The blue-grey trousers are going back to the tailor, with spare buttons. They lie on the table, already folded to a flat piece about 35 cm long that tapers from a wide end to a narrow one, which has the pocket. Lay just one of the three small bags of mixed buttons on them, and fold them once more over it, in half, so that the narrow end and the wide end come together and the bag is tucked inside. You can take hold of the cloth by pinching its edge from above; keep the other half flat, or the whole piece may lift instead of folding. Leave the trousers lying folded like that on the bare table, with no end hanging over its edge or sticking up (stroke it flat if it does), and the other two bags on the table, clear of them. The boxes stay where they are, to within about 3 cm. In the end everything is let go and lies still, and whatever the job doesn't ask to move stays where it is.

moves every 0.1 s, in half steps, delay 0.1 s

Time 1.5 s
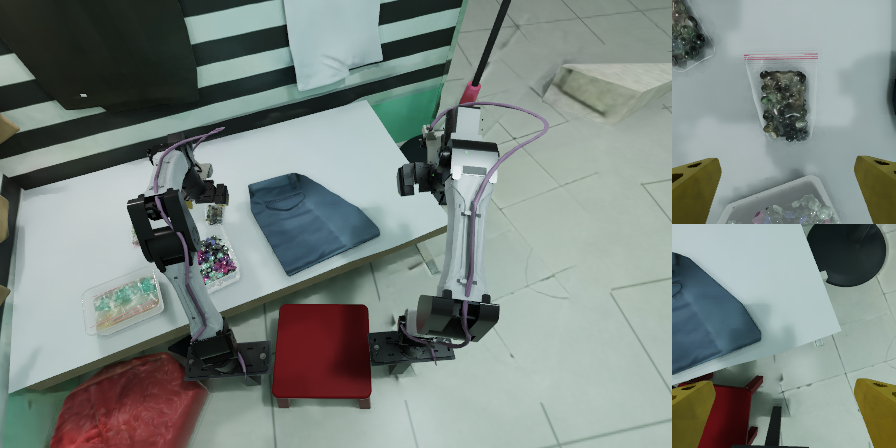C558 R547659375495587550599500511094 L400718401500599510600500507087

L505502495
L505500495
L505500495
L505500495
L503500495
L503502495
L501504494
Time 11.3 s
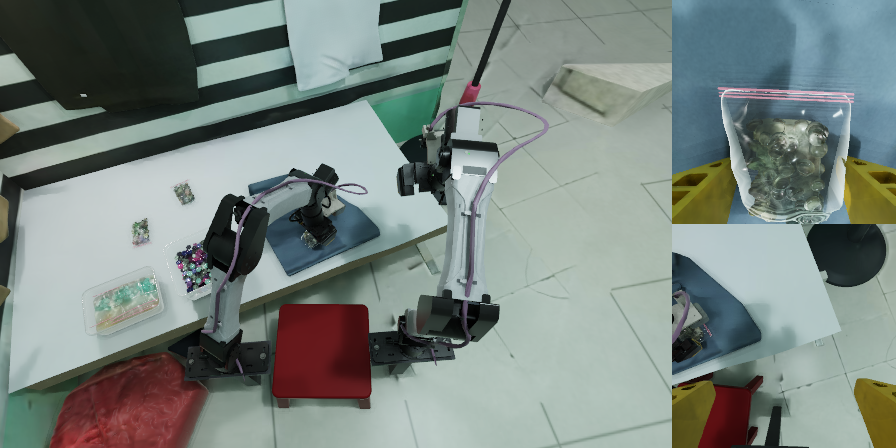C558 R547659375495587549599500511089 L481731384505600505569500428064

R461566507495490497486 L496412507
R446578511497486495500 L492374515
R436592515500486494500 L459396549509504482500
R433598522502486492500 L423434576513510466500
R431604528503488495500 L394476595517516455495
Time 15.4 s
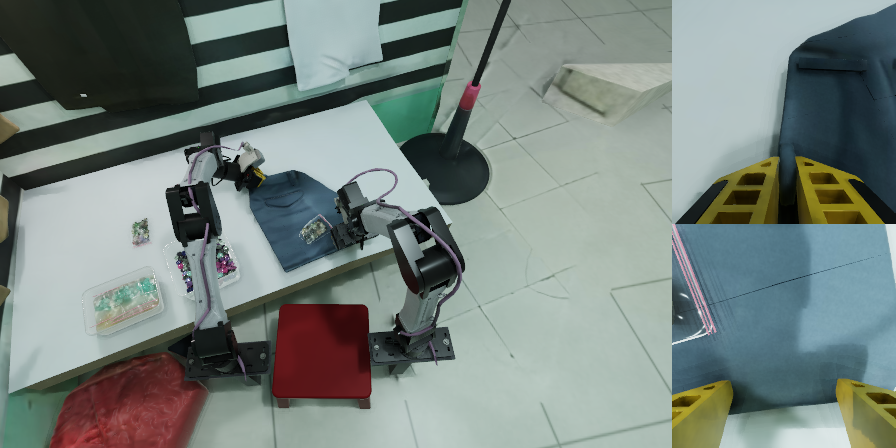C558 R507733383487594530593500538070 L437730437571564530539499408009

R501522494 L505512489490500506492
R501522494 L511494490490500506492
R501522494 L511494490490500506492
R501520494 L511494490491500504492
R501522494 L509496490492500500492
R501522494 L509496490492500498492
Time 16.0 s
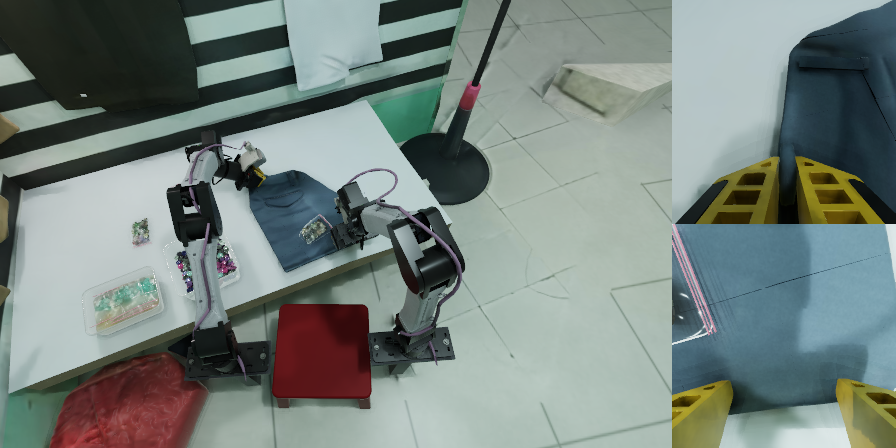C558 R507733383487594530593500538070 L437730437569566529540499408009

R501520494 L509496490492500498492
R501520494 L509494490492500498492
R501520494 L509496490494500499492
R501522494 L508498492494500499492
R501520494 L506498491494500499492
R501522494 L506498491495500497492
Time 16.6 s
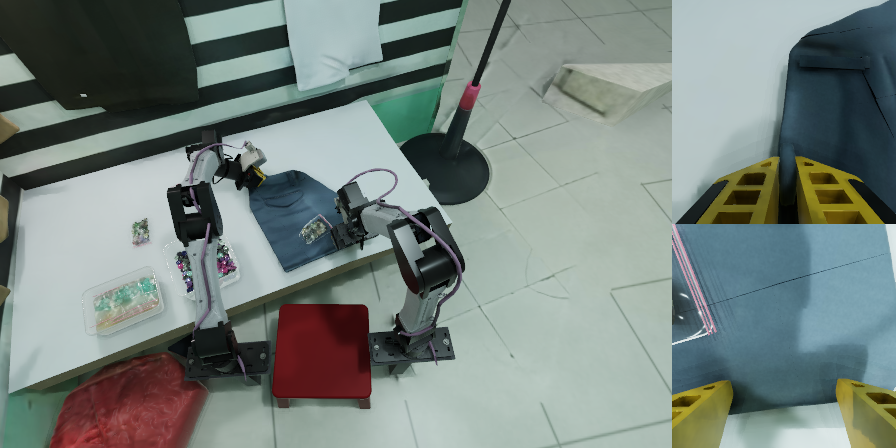C558 R507733383487594531593500538070 L437730437568567529540499408009

R501520494 L506498491
R501520494 L508498492
R501520494 L508498494
R501522494 L506498493
R501520494 L506498493
R501520494 L508498494
R501522494 L508498494
R501520494 L506498493
R501520494 L508498494
R501520494 L508498494
R501520494 L508498494
R501520494 L508498494
R501520494 L508498494
R501520494 L508476492493500502492
R501522494 L509454488489498510492
R501520494 L513424483488496514492
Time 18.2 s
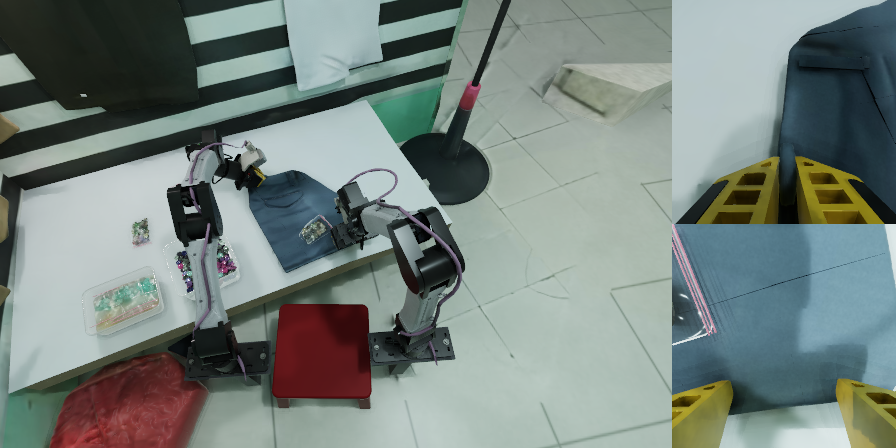C558 R507733383487594531593500538070 L437729436566569527540498408009

R501522494 L519400480490494514492
R501522494 L529374468493492513492
R501522494 L537348458497490514492
R501520494 L549334444501490513492
R501522494 L553336437504488509492
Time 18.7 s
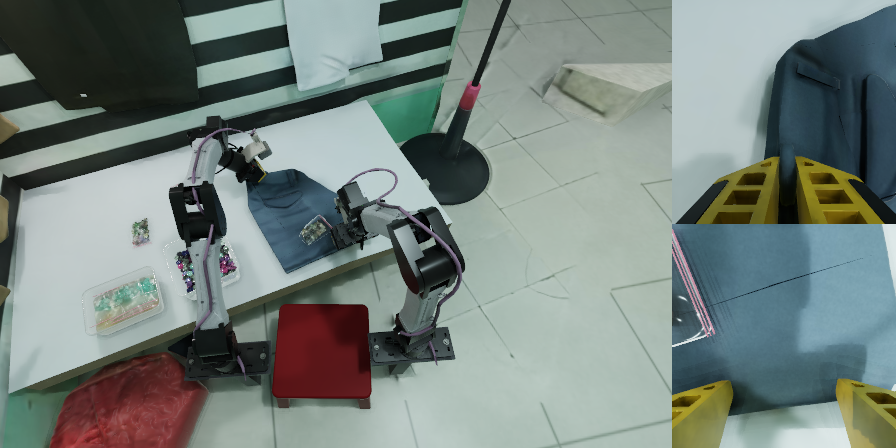C558 R507733383487594531592500538070 L441718430556580522546492411009

R501522494 L549350438512488509492
R502522492 L538362446518484511492
R504520493 L538370448525482508492
R504522491495500497500 L541372451531480508492
R506522491495500497500 L549390442533480508492
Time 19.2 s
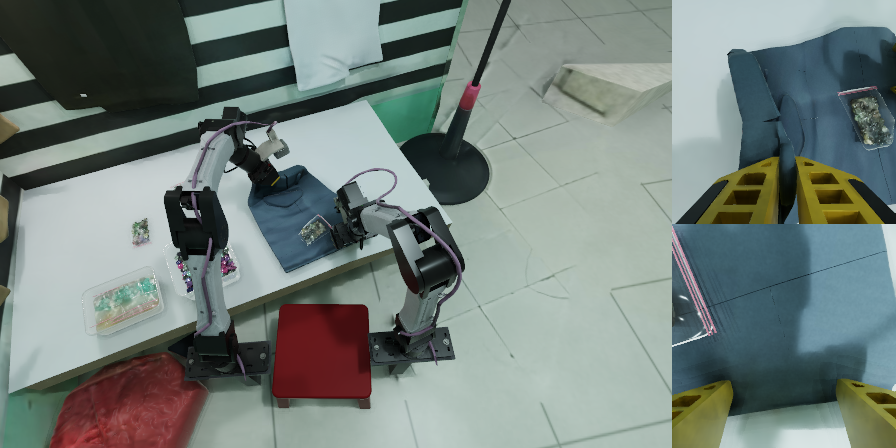C558 R506733383487594531592500538070 L454700412549586517552488415009

R506522491495500497500 L558410432528480505492
R506522491495500497500 L555438436527482507492
R506522491495500497500 L549460442527482507492
R506522491495500497500 L538482454534484513492
R506522491495500497500 L531492467541484517492
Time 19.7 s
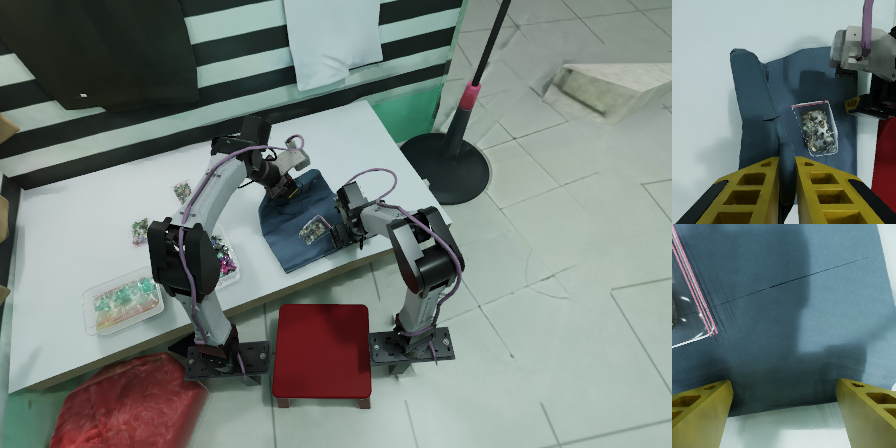C558 R506733384486594532592501538070 L469689393543586529555500417009

R517490496493500496500 L516496487545482519492
R526458502493500496500 L504490507547480518492
R565440529493500496500 L494484523549476517492
R602426554 L493474527552478513492
R615426568 L505458530558484508492
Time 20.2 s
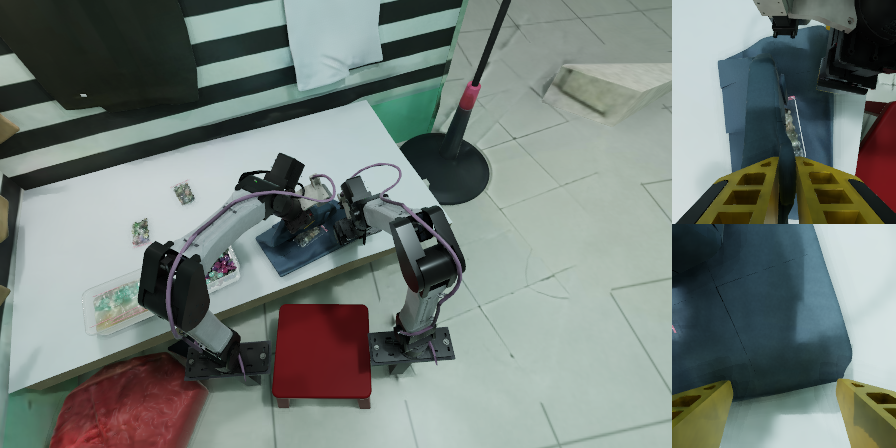C558 R512729387489595530593500536070 L476700378529590534553514416009

R607434566498490501500 L522444534562490501492
R572458543495486503500 L525452531560492501492
R546478524493484502500 L527458532558492498492
R514488503493484504500 L529464534557492496492
R496488499495486505500 L531468534555490495492
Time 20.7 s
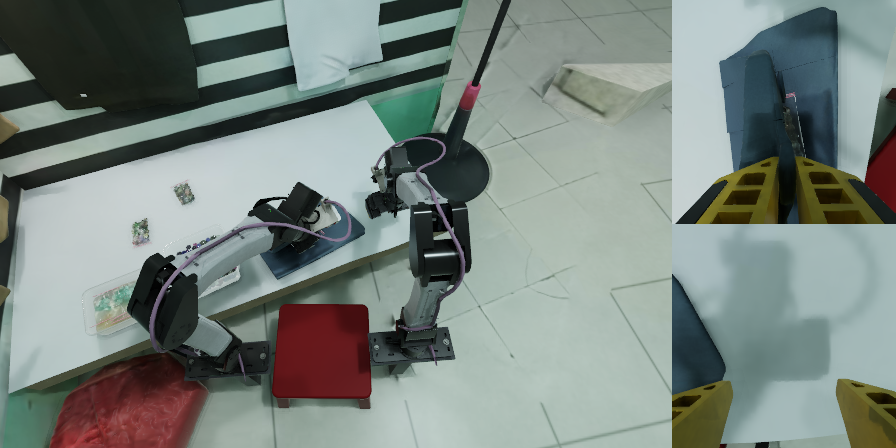C558 R532720399491595531594498533070 L479706371517586548548535420009

R490488500497490505500 L530472536555492495492
R489488501499492506500 L532470537559492496492
R491488502501494504500 L531472541561492497492
R493486504501494504500 L533474541561492495492
R493488504501496504500 L532486547566494498492
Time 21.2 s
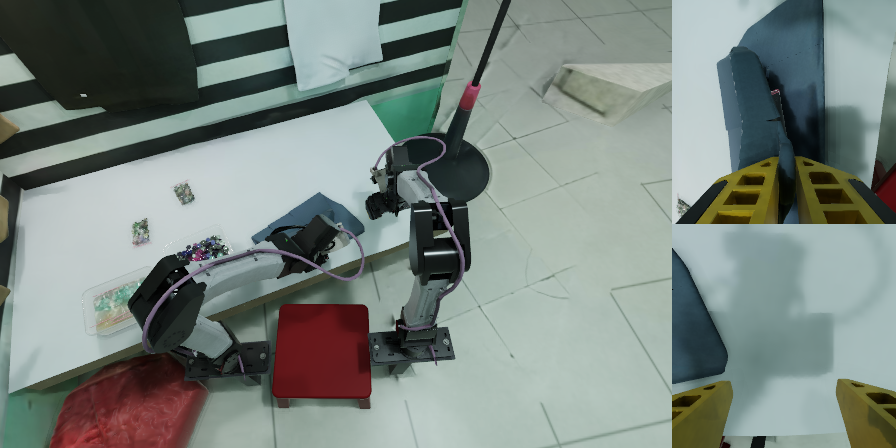C558 R532720399489595528593500537070 L481713366508577563539556427009

R495490503 L531496549569494503492
L525498556569496503492
L519494563566498500492
L516486562557498494492
L516478558550500490492
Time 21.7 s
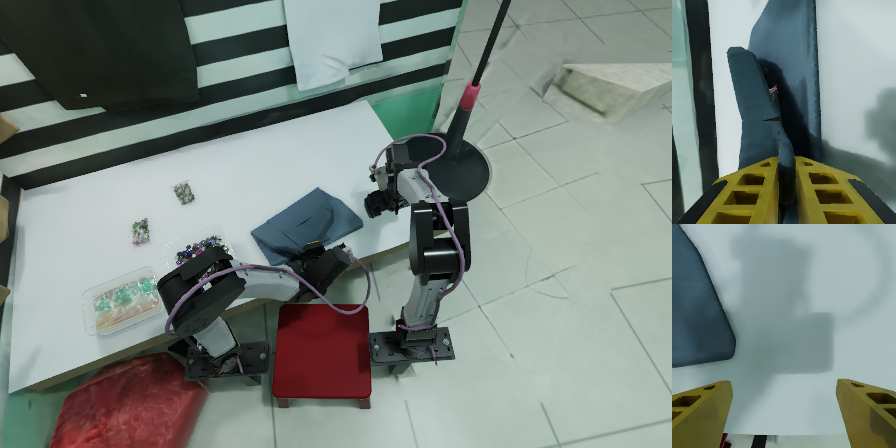C558 R531718399487595528592501538070 L481723369495554584524582448009

L521464547537502483492
L525456539527502476492
L527450533521502472492
L529452532517504471492
L529454532516504471492
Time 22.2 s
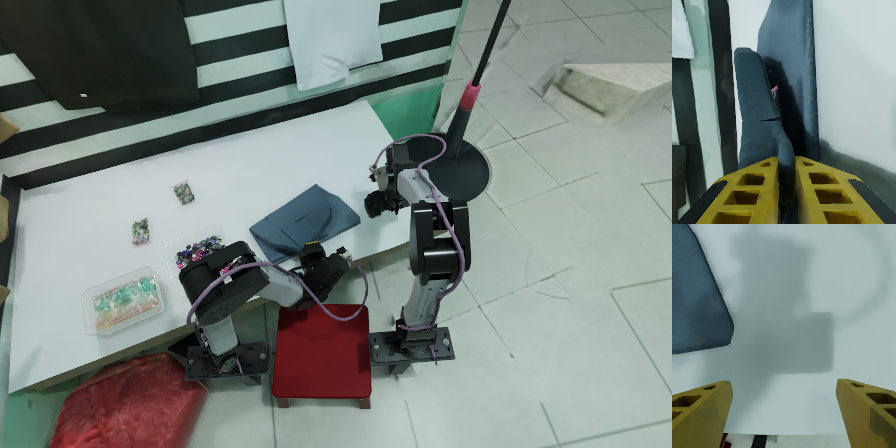C558 R531718399487595528592501538070 L480726371493544590518589458009

L529454532516504471492
L528454530515502473492
L527456525515502475492
L526458519514502477492
L527460517514502479492
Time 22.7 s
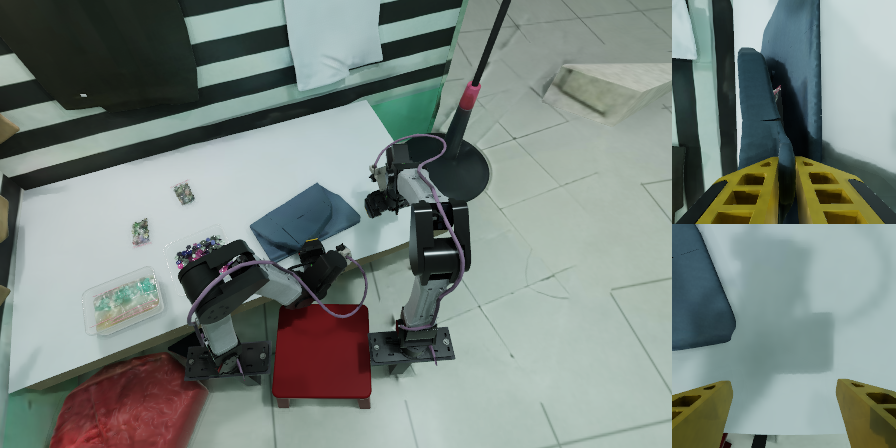C558 R531718399487595528592501538070 L480725373495543590521589459009

L523464514513500481492
L520466511512500484492
L514472510509500488492
L511478507506500491492
L505488503503500495492
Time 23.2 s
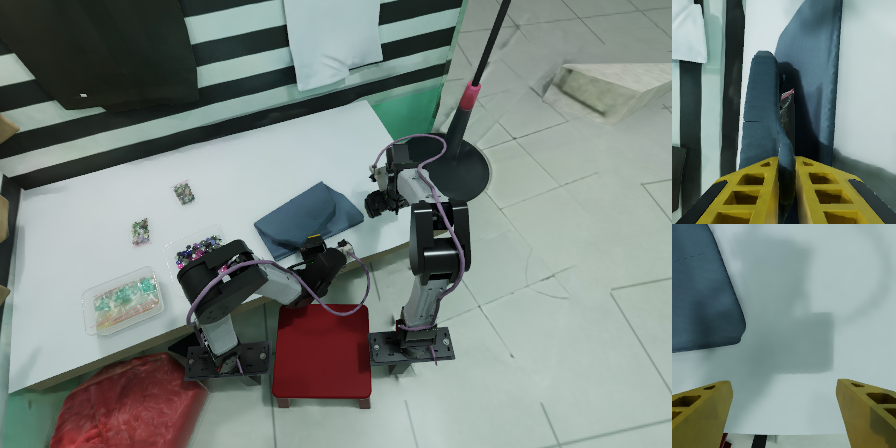C558 R531718399487595528592501538070 L482721375498539592527589463009

L502496500
hold
hold
hold
hold
L500500500500500500532
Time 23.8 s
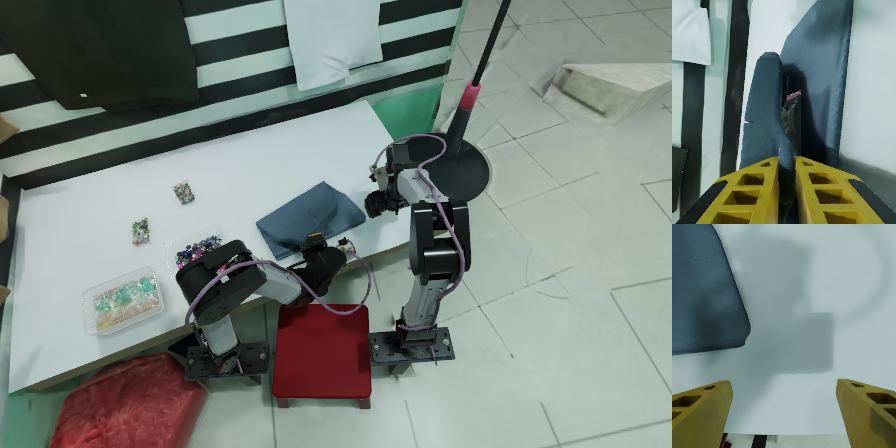C558 R531718399487595528592501538070 L483720375499538592529589463009

L498500500500498500532
L503496495490498489524
L504494491480496481500
L508488485466494465500
L507492479452492455500
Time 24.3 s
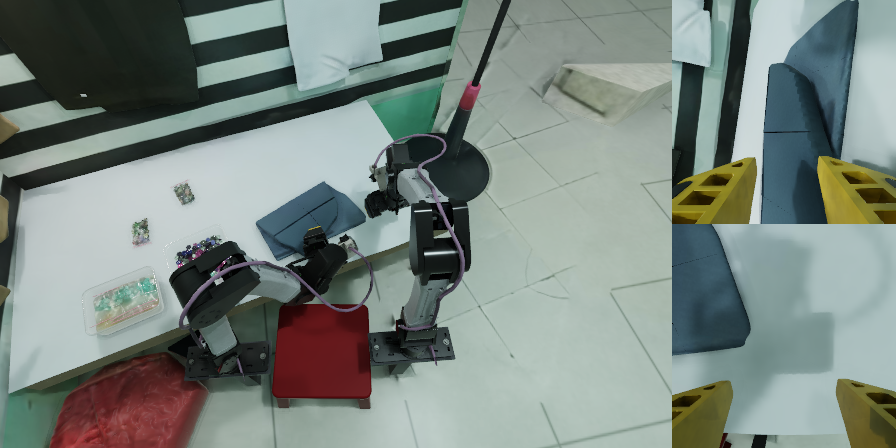C558 R531718399487595528592501538070 L486716376504540591537584461040

L493492480450490461500
L478490482452488471500
L445476497456482485540
L419456513458476494540
L391442532459470498536
